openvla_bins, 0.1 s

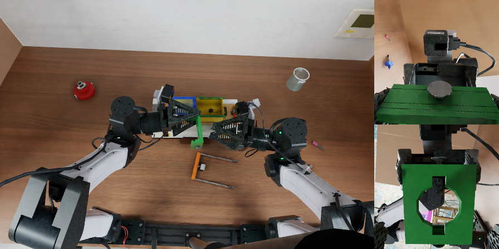R 79 18 645, -99 -15 3, -2 30 96, 87. L 17 -20 657, 99 -10 5, 2 -30 -95, 76. Camera 836, 2 -45 -89

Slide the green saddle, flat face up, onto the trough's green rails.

125 128 128 129 128 128 251 128 128 128 129 128 128 99
